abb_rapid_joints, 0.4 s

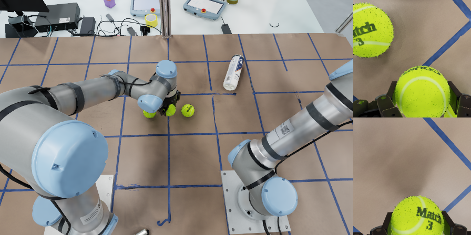R joints 27 -57 86 -119 -89 -108, 429 -912 68, 0 0 -100, 72 -70 0, 63. L joints -118 -111 -109 -50 90 -74, 427 -9 53, 0 0 -100, 71 -71 0, 64. Camera -27 -24 888, 44 -2 -90, -4 -100 1
T_ROB_R: MoveAbsJ [27.4,-56.6,85.6,-119.5,-89.1,-107.8], vmax, fine, tool0;
T_ROB_R: g_MoveTo 63.5;
T_ROB_L: MoveAbsJ [-118.2,-111.1,-108.8,-49.8,90.5,-73.8], vmax, fine, tool0;
T_ROB_L: g_MoveTo 63.7;

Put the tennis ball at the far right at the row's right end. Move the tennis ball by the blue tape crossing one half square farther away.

T_ROB_R: g_MoveTo 24.4;
T_ROB_L: MoveAbsJ [-117.9,-111.5,-108.5,-49.9,90.5,-73.5], vmax, fine, tool0;
T_ROB_L: g_MoveTo 24.1;
